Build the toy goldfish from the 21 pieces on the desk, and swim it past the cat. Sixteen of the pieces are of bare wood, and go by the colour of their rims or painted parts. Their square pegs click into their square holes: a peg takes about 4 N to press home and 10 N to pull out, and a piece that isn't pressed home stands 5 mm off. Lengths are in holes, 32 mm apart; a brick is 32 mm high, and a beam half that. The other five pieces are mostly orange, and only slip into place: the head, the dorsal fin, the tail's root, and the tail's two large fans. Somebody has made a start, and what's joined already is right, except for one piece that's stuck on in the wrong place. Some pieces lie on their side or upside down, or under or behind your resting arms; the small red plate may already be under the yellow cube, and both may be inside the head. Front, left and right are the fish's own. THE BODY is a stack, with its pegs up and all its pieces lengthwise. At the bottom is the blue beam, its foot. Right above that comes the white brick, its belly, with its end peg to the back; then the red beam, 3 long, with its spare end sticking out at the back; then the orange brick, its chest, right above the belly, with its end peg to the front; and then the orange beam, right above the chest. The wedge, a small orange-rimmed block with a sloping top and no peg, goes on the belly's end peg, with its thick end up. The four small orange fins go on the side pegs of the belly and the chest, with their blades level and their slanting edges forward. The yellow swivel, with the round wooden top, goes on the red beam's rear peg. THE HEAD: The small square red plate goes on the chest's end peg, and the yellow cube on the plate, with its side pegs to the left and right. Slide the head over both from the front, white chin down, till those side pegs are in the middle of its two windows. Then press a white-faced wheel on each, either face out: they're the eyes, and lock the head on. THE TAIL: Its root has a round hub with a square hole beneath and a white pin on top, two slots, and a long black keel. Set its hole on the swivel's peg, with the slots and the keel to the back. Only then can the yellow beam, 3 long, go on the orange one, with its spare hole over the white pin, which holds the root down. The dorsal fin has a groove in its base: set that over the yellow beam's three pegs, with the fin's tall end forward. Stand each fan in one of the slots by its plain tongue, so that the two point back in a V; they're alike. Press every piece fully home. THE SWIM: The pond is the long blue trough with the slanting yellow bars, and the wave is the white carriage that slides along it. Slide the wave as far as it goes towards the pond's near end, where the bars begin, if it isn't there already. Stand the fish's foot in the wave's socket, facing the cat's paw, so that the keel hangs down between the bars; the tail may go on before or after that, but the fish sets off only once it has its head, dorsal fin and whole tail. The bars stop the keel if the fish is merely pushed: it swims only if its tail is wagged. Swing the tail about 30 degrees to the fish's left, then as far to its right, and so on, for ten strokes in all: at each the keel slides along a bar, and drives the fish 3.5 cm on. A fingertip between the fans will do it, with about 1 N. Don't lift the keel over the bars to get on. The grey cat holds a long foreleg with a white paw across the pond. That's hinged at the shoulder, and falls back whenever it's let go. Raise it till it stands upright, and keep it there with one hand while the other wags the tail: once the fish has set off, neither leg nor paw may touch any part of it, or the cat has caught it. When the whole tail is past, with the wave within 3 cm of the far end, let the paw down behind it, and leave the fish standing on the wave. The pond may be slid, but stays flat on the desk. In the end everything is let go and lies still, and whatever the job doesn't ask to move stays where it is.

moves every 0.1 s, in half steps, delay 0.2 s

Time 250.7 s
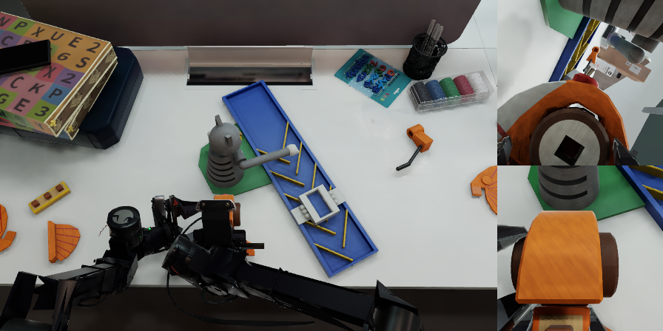C562 R482708325499570571600500501031 L475713334584528547501414550066

R496500499 L481492487
L473492482
R500480500 L469492478
R501462498 L468494476
R515442505500496500490 L472496477
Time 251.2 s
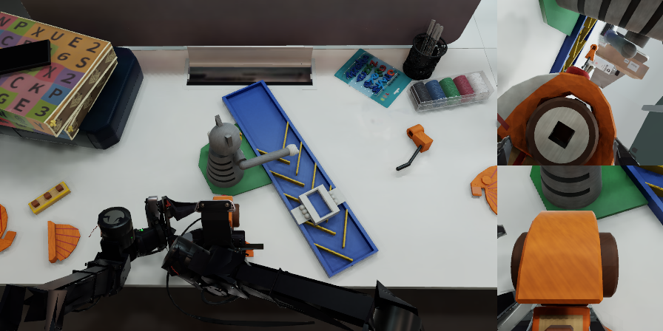C562 R481708325498571570600501501031 L471711332584527547501413550066

R530434511501492498490 L475498480
R548442526499488497490 L488500487
R561458532499486496490 L497502490
R561472532498484495490 L500502494
R558478533499482497490 L499502496
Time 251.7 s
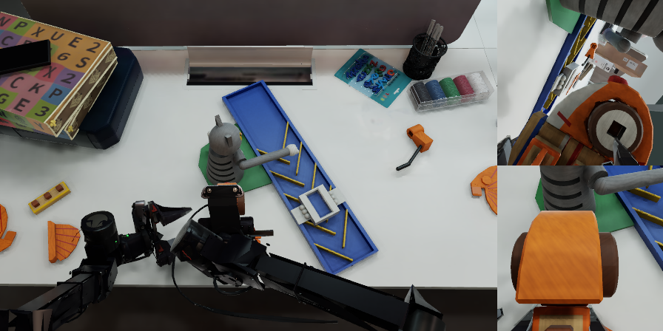C562 R487695327494571570600502506031 L466710329584527546501413550066

R556480533498480499490 L499502496
R554480534498480499490 L501500496
R554484534498480499490
R554488532500478500490
R554490532500478500490
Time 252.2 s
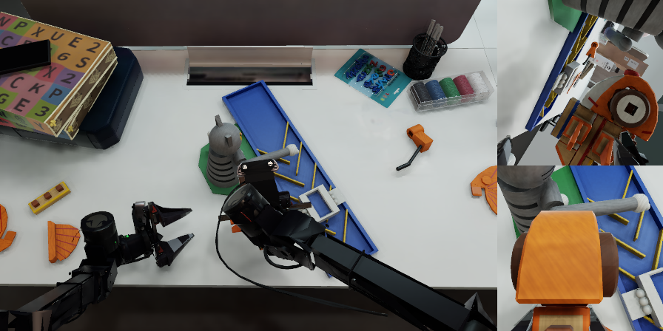C562 R503690336488573568599500517031 L466710329584528546501413550066

R554494532502476501490
R554498532504474501490
R553502530504476501490
R547502529503476503490
R537504526503478503490
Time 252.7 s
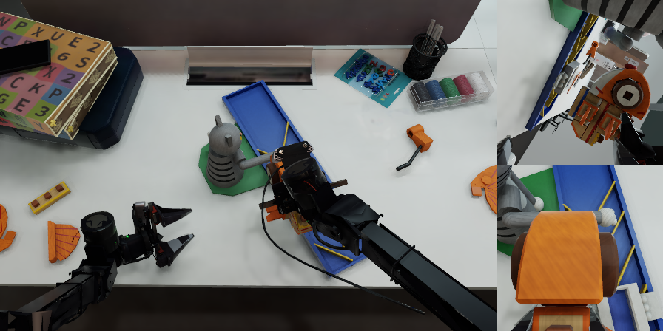C562 R520690343480573565595499530031 L466710328585528546501414550066

R530504523503480503490
R521502518503482503490
R508498513502486505490
R501502509502488505490
R497506508502488505490
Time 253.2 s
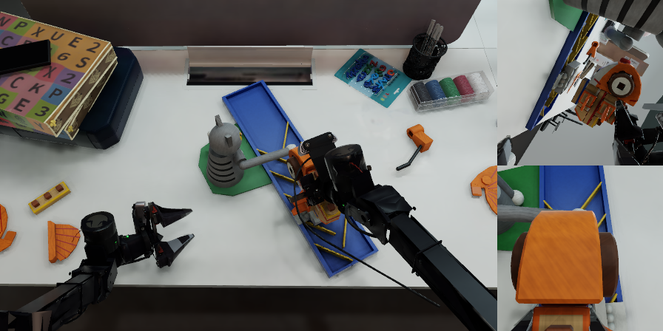C562 R531692348474574563592498540031 L466710328585528546501414550066

R499510508502490505490
R497508508502492505490
R497506508502492505490
R497508508502492505490
R497510508502492505490
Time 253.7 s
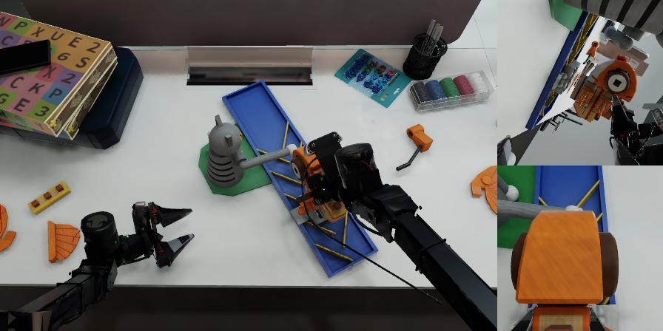C562 R533694349472574562590498543031 L466710328585528546501414550066

R494506506502492507490
R490500505502492507490
R488498504502494505490
R487498502501494504490
R489498502501494504490
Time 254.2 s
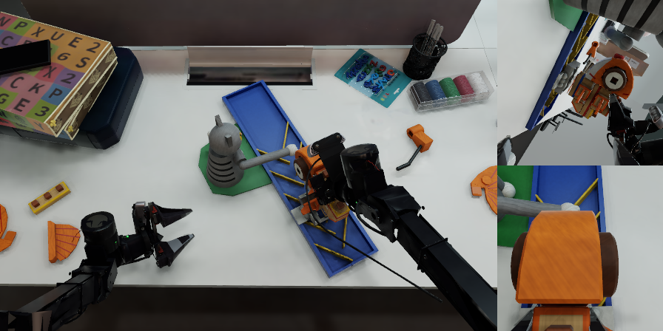C562 R535696350471573562590498544031 L466710328585528546501414550066

R489498502501494504490
R490496503501496504490
R495496502
R497496503
R497496501
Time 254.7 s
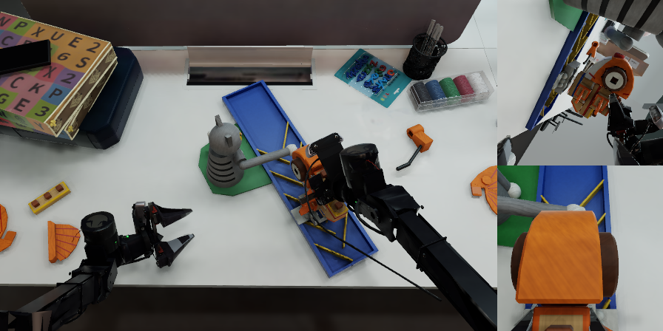C562 R534697350469573561589499546031 L466710328585528546501414550066

hold
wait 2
R500504500502500501490
R499508502503500503490
R499514502
R499514502
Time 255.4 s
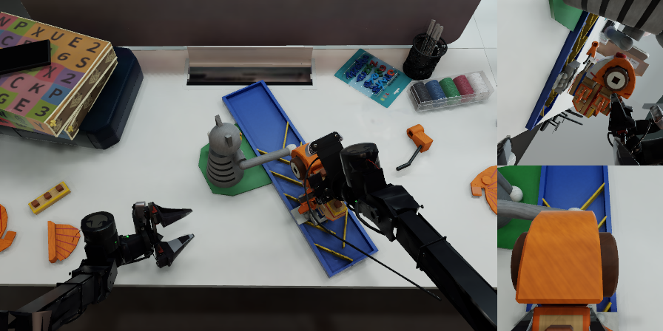C562 R533696351468572562589500547031 L466710328585528546501414550066

R500512500
R500512500
R499512497
R499512496
R501510496
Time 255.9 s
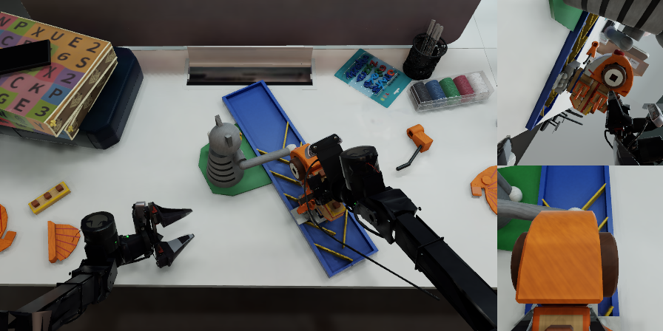C562 R533698351467571562588500547031 L466710328585528546501414550066

R504508499
R503508499
R501510496
R499512496
R499512497
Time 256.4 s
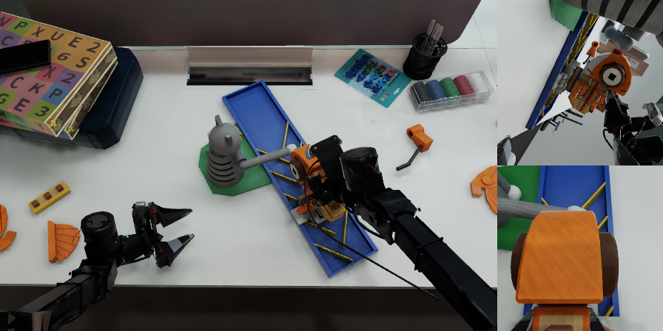C562 R533699351467571562588500547031 L466710328585528546501414550066

R501508498
R501508498
R501508496
R501508496
R501508496
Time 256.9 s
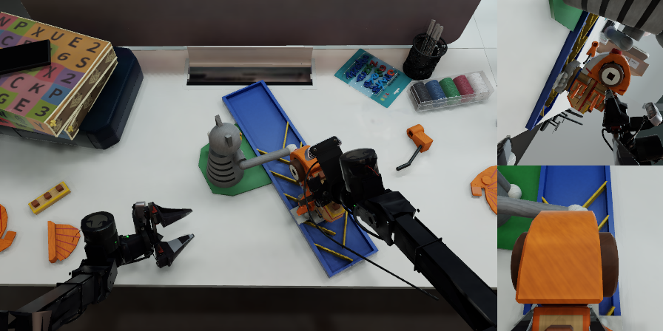C562 R533700351467571563588500547031 L466710328585528546501414550066

R501508496
R501506496
R501506496
R501506496
hold
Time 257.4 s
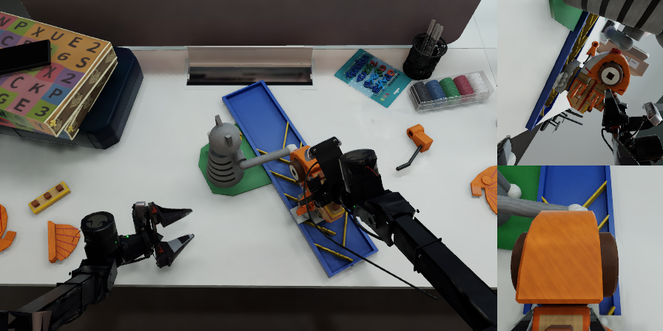C562 R533700351467570563588500547031 L466710328585528546501414550066

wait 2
R500504500
R500508500
R501512498
R501514498
R501512498
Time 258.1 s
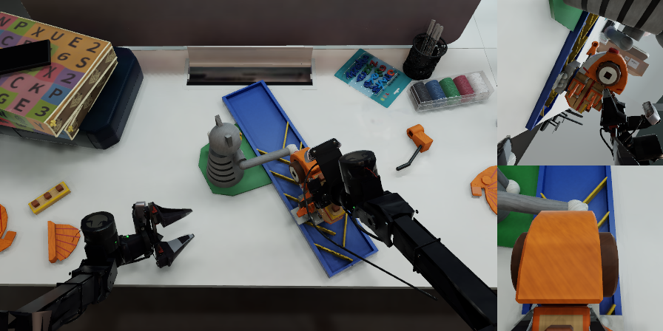C562 R533701351467571562588500547031 L466710328585528546501414550066

R501510498
R501508498
R501506498
R501504498
R501504498
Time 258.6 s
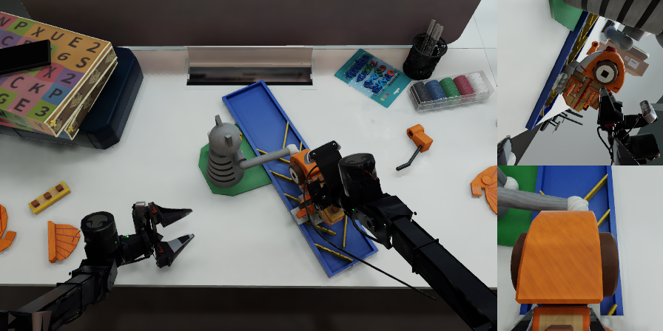C562 R533703351467571563589500547031 L466710328585528546501414550066

R500504500
R500504500
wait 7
R501502498499500497515
R501502498499500497515
R501502496498500499513
hold
hold
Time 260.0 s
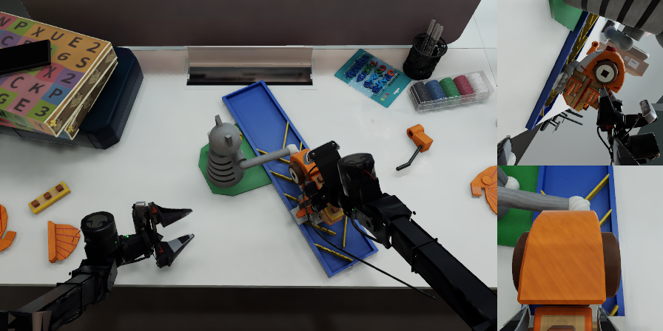C562 R533703351467571562588500547044 L466710328585528546501414550066

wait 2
R508486488
R515470476502500501500
R523450459
R526440452
R540448478499500497500
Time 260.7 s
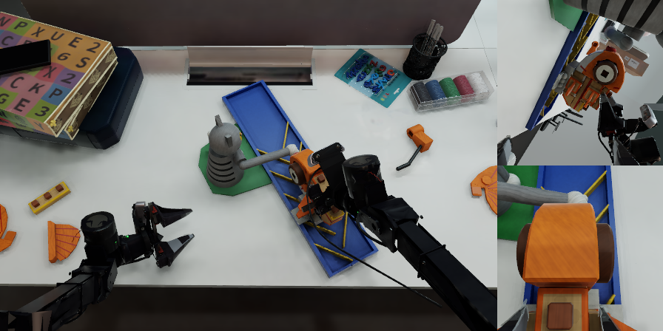C562 R535700347467571562589500546045 L466710328585528546501414550066

R552462510495500496500
R549472524496498494500
R544482531498496495500
R548488538497496497500
R554490545497496497500
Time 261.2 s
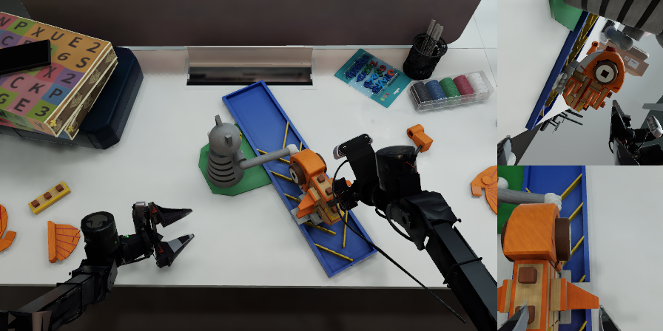C562 R546690346470573561590499545045 L466710328585528546501414550066

R555492543
R553494542499496497500
R553494542
R555500543
R555506543500496500500
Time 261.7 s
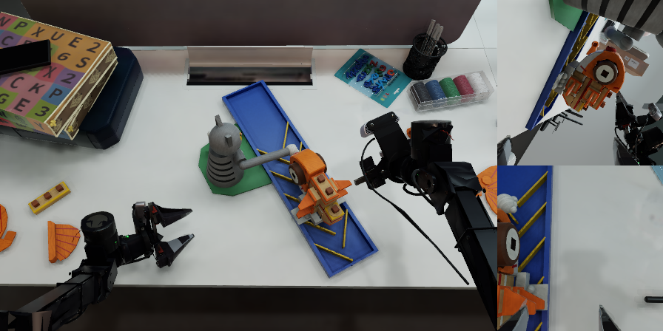C562 R561689356473576559590498544045 L466710328585528546501414550066

R555508543
R553512542
R551518542502496501500
R549520541
R549526541
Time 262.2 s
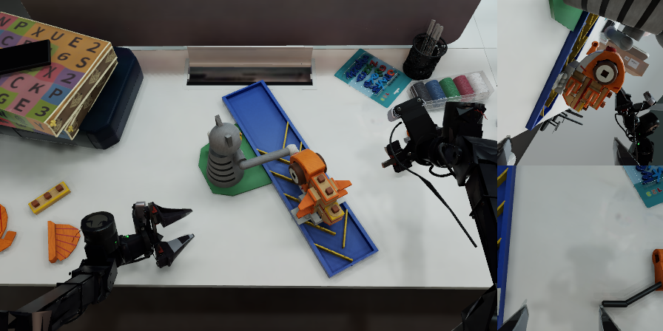C562 R576692366474578557590498544045 L466710328585528546501414550066

R549530541502498501500
R547530542
R545532541
R545536540506496502500
R546538538506496502500
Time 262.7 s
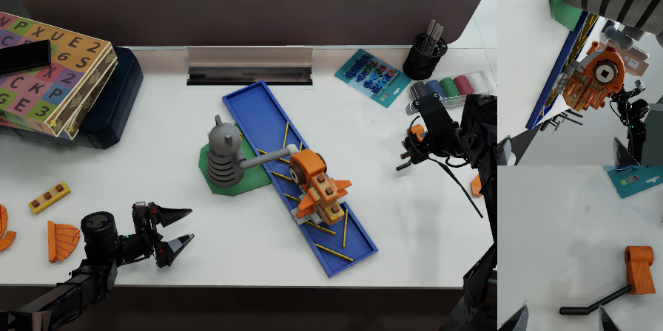C562 R589701374474579556590499543045 L466710328585528546501414550066

R547538536506498502500
R540532531506498500500
R533528527506498500500
R525518524506496500500
R520514520506496502500
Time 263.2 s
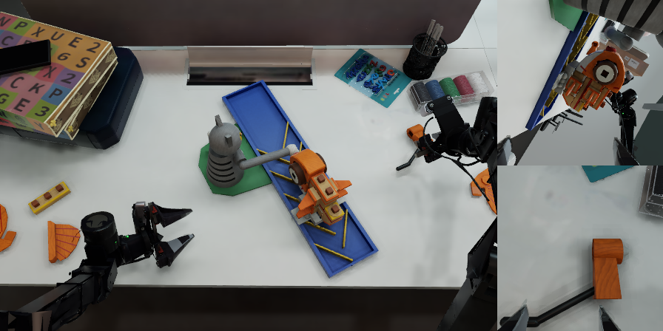C562 R601712380474579555591500542045 L466710328585528546501414550066

R515512516506496502500
R510510512506498502500
R510506512506498500500
R508502513506498500500
R506504513
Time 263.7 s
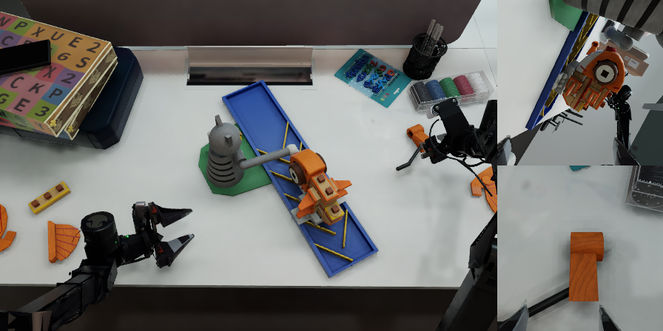C562 R605717382474579555591501542045 L466710328585528546501414550066

R506504513506496502500
R509504512506496502500
R505500510
R501496509
R497492509
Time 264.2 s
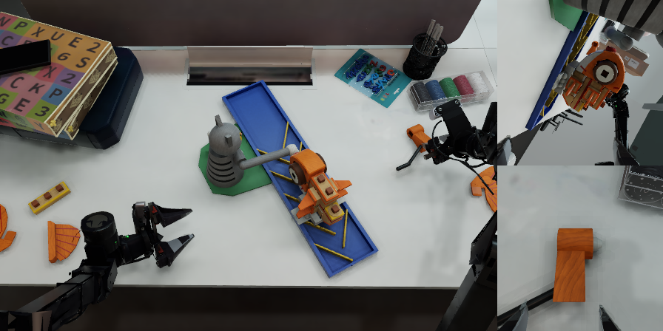C562 R608719383473579556591501542045 L466710328585528546501414550066

R495494509
R495494507
R495494507
R496496505
R499498504
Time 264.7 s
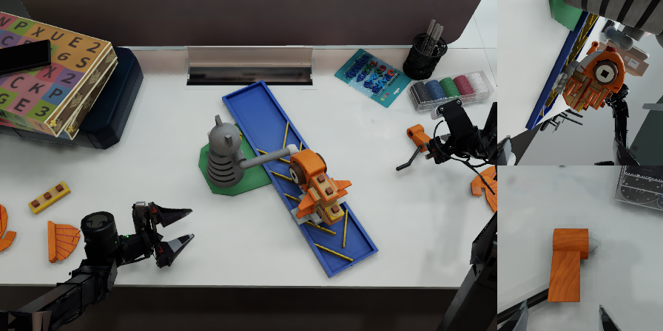C562 R609719384473578556591500542045 L466710328585528546501414550066

hold
hold
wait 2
R494512511499500497500
R488524517
R489522513
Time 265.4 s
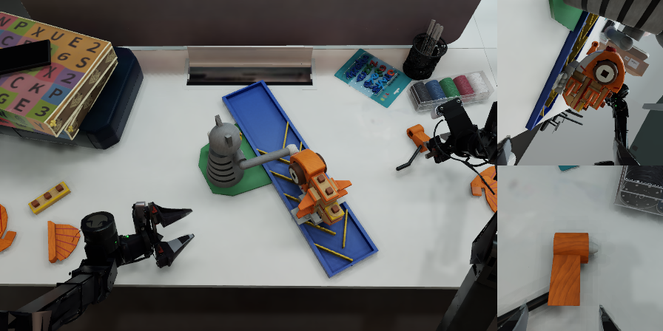C562 R609719384472577557590500543045 L466710328585528546501414550066

R496518511
R500516513
R502520513
R500516511
R502508507
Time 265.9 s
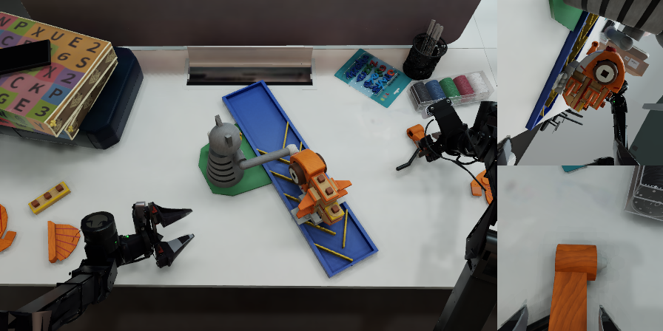C562 R606724388472577557589499545045 L466710328585528546501414550066

R502508507
R501510509
R499514508
R499514508
R502508505
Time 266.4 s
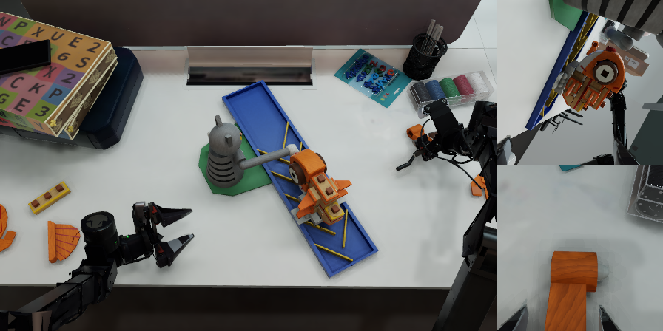C562 R605726390472577557589499545045 L466710328585528546501414550066

R503504503
R504500501
R504502499
R504502499
R504502499
R504502499
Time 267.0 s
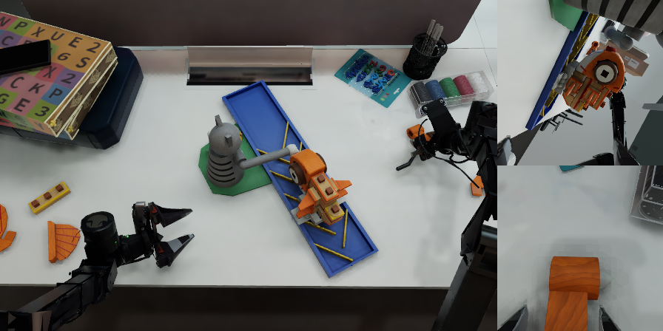C562 R605727391472577557590499545045 L466710328585528546501414550066

hold
hold
hold
hold
R500500500500500500460 L500500500500500500486
R500500500500500500460 L500500500500500500486
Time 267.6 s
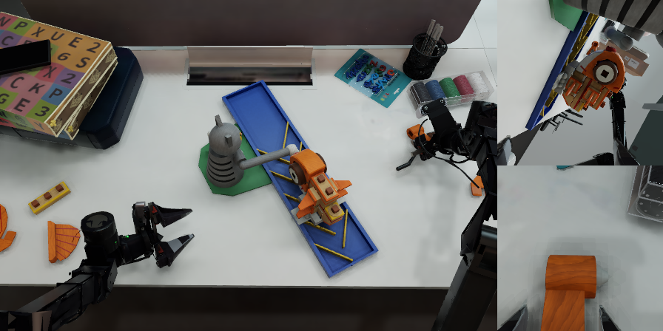C562 R605727391473578557590499544045 L466710328585528546501414550066

R500500500500500500469 L500500500500500500492
R500500500500500500477
R500500500500500500477
R498500499500500500477
R498480499 L517496500501500503500
R498460499 L535492498502502505500
R488440485501498504490 L549488499504500506500
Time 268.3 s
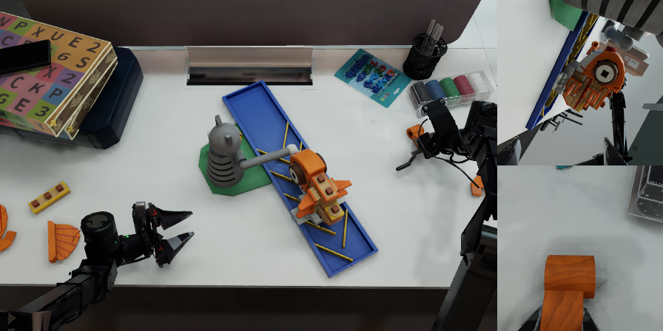C562 R605727391473578557590499543024 L466710328585528545501414550053

R478430471500498506490 L556486503504500508500
R463442455502498511490 L559482506504498508500
R452462445501498515490 L561480507504498508500
R449472446503498516490 L557486506504498508500
R450468450505498517490 L557486506504498508500
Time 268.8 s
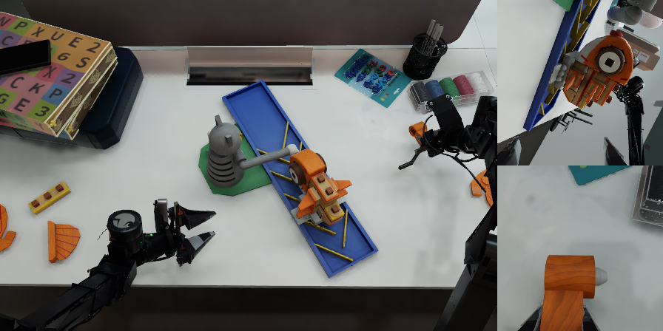C562 R602717386471578556590502543024 L478707327585531544507412548053

R450464450505498517490 L559486506504498508500
R451466453505496517490 L559486508504496508500
R450468450505496517490 L559486508503496510500
R449468448505498517490 L559486508503498510500
R449468448505498515490 L557488508502498507500
